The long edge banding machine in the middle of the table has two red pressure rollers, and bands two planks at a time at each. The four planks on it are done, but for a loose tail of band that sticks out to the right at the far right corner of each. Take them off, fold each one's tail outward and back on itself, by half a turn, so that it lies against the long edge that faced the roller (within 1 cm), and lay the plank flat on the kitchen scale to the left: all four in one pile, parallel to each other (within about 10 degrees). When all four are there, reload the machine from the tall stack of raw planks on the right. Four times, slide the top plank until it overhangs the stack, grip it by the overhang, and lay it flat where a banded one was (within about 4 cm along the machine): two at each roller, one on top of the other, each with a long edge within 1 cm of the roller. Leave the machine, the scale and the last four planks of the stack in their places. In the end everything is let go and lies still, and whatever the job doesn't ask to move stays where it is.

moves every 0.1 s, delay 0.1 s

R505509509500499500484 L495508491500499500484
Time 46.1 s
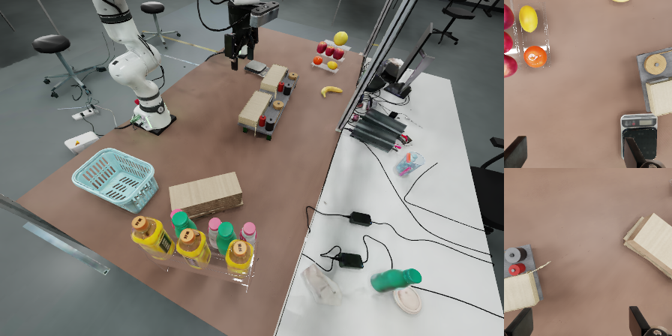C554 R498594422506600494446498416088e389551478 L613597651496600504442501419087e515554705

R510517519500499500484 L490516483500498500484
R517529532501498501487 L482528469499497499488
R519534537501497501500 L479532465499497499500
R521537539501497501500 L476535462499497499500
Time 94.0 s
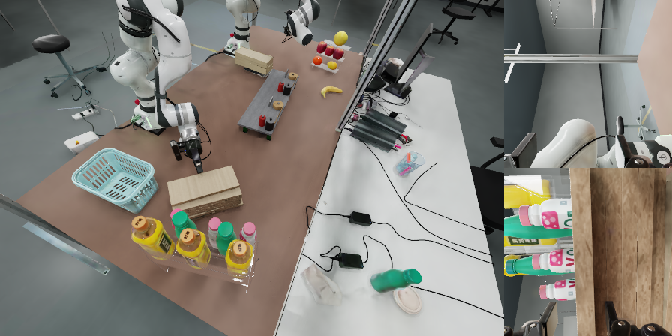C554 R459688370537508407498600508048e420566461 L565633665472505596502600496073e515575663

R504498495
R503498500
R504497500
R504497500
R504497500
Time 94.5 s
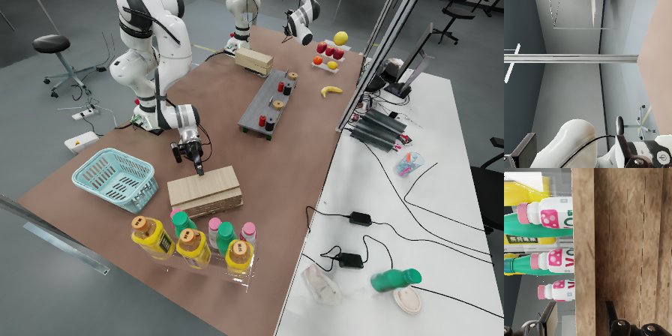C554 R460688368537508407496600507048e420567460 L565633665472505596502600496073e515575663

R502497500
R501498499
hold
hold
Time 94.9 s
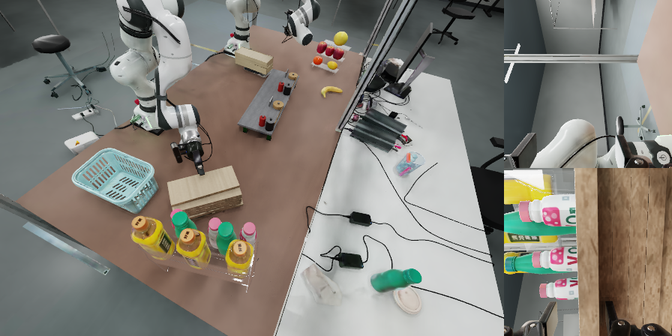C554 R461687368538507408497600507048e420567460 L565633665472505596502600496073e515575663

hold
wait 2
R500500500500500500460
R500499500500500500460
R500500500500500500460
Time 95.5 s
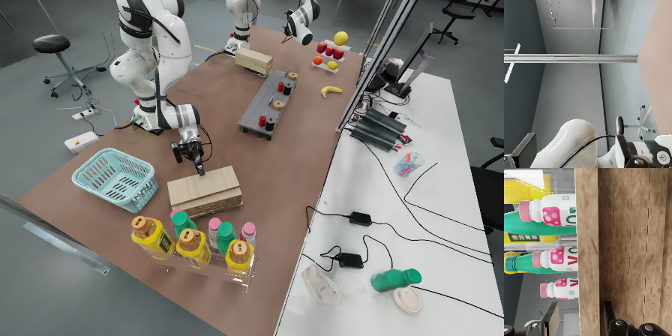C554 R461687368538507408497600507040e420567461 L565633665472505596502600496073e515575663

R500500500500500500464
R500499500499500500473
R500499500499500500482
R501487503500500500482
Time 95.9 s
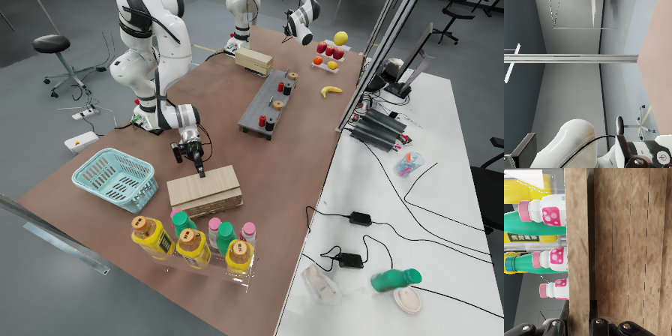C554 R461687368538507408497600507018e419566461 L565633665472505596502600496073e515575663

R501475505500500500482
R504462520500499500490
R506461533500497500490
R512472550500496500490
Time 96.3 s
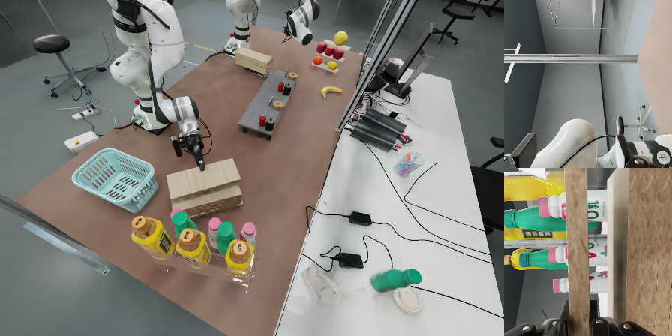C554 R462677373539507408497600507018e410559465 L565633665472505596502600496073e515575663

R514480556499496500490
R517494559499496500490
R517499559499496500490
R517502558499496500490
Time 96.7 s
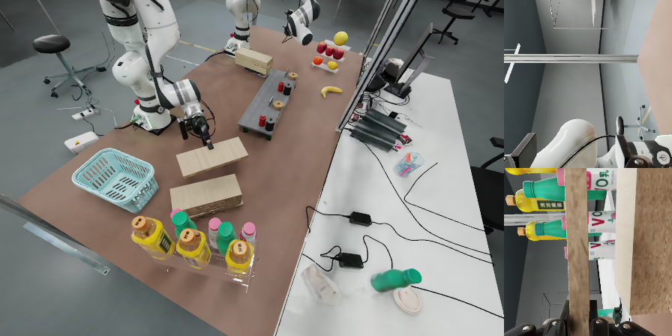C554 R469671396546508411497600507018e400554475 L565633665472505596502600496073e515575663

R518500558499495500490
R517500558499496500490
R517501558499496500490
R518501559499496500490
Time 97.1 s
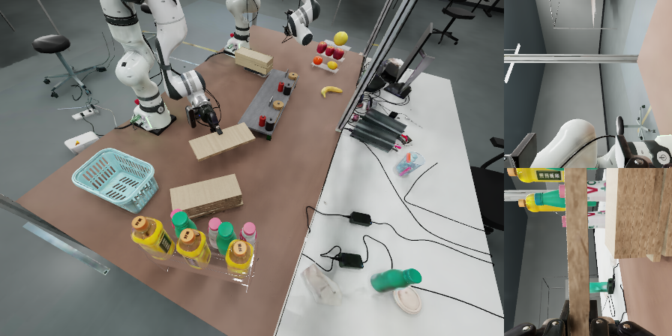C554 R477673421552508415496600507018e402554482 L565633665472505596502600496073e515575663

R518502559499496500490
R518502557499496499490
R519502558499496499490
R518503558500496500490
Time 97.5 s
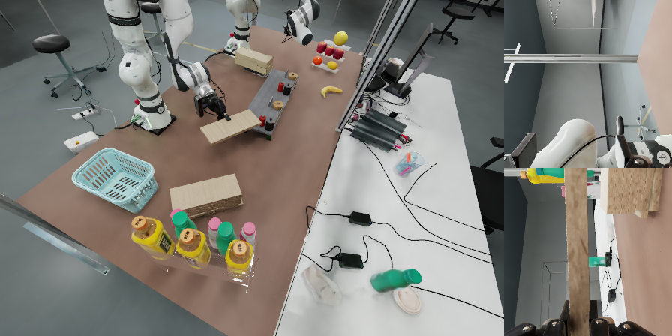C554 R485674446559507419496600506018e406555490 L565633665472505596502600496073e515575663

R518501559500496500490
R518501558499495500490
R518502558499496500490
R519503558499496500490
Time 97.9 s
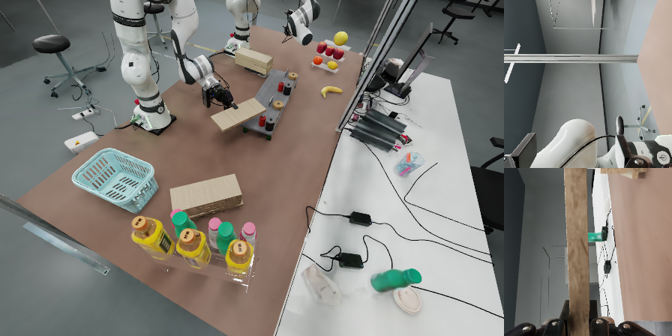C554 R493675470565508424495600506018e410559498 L565633665472505596502600496073e515575663

R519502559499496500490
R518502558499496500490
R518503558499496500490
R519501559499496499490
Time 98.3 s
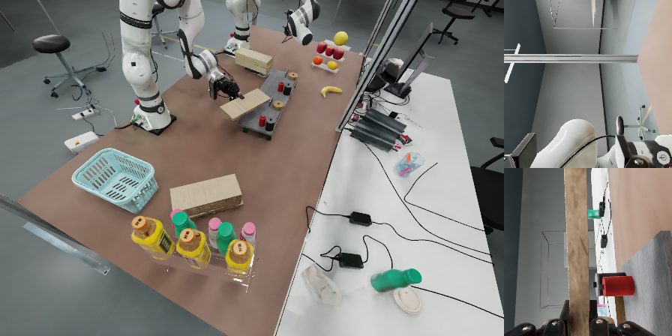C554 R501677495570508429494600505018e416564506 L565633665472505596502600496073e515575663

R518502558500496499490
R518503558500496500490
R518502558499495500490
R519502559499495500490
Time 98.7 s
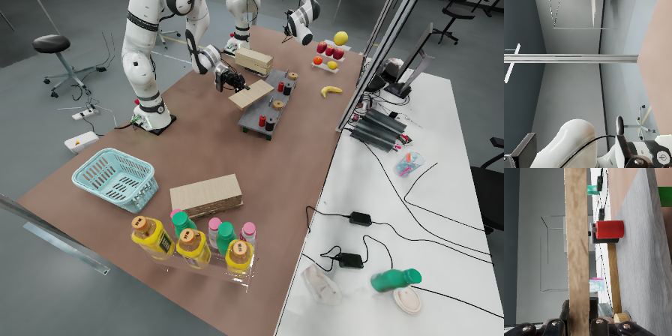C554 R508678519575508434494600505018e422571513 L565633665472505596502600496073e515575663

R519502560499495500490
R520502559500496500490
R520502559500496499490
R520504559499496500490
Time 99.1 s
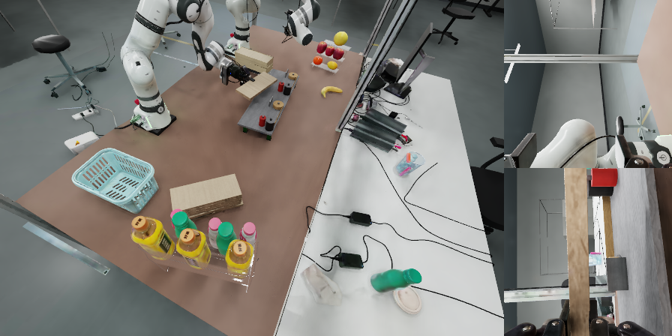C554 R516680544580508440494600505018e426579522 L565633665472505596502600496073e515575663

R520504559499495500490
R522508558500496499490
R524512556500496499490
R526520554499497500490
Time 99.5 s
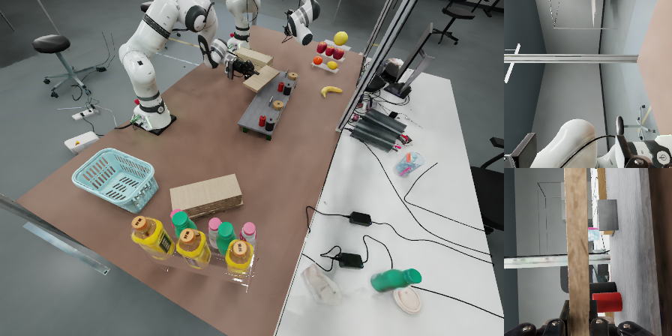C554 R524683568584507446494600504018e429592531 L565633665472505596502600496073e515575663

R527522552499497500490
R526522547
R524520542500498500490
R515519526
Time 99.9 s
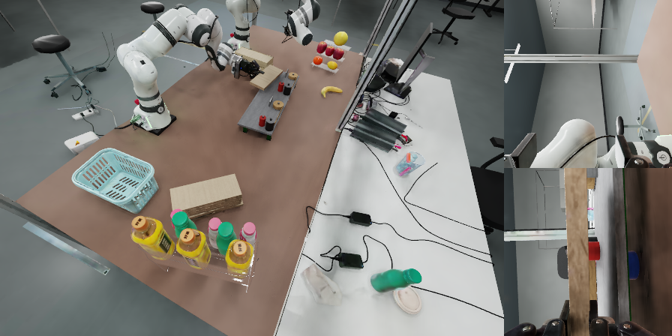C554 R534693588586507450494600504018e431611540 L565633665472505596502600496073e515575663

R508517512
R503509501
R502501501
hold
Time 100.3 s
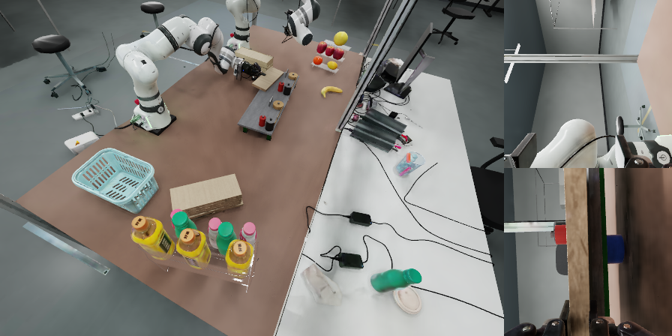C554 R537699593587507450494600503018e431622544 L565633665472505596502600496073e515575663

hold
hold
hold
R501499500500500500528
R501499500500500500528
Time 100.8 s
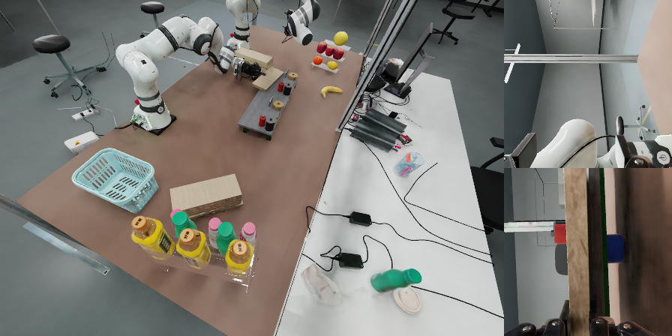C554 R537699593587507450494600503018e431621544 L565633665472505596502600496073e515575663

R500499500500500500528
R500501500500500500520
R492502505500500500511
R483502509
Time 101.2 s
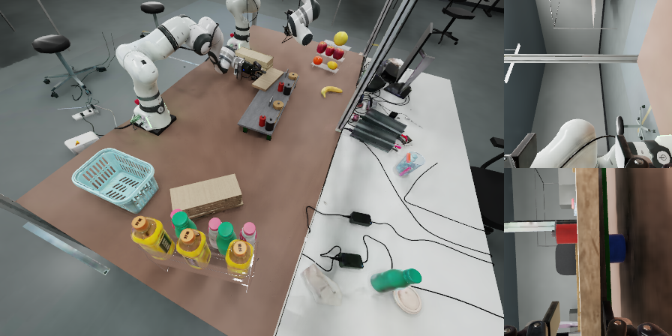C554 R537698594587507451494600503045e430621544 L565633665472505596502600496073e515575663

R479501511
R481501509
R489493496500498500500
R492485486500496500500
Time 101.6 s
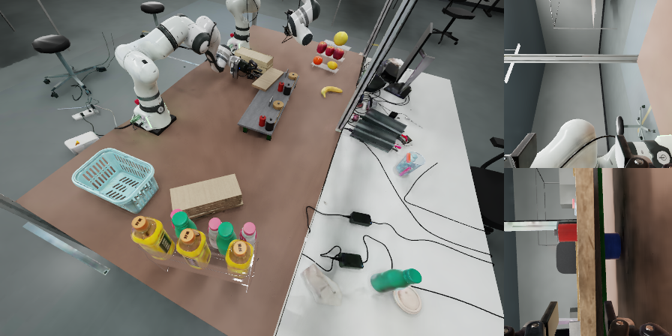C554 R530698598587507451494600503046e428620545 L565633665472505596502600496073e515575663

R499484482500496500500
R506491487501497501500
R512501492
R515503493
